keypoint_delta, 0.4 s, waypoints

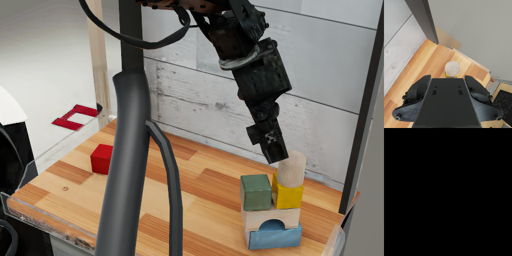R 82 293 440, 40 92 0, 5 -2 -100, 55. Camera 436, 0 54 84, 100 0 0

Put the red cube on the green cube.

R398533592454514502423520494
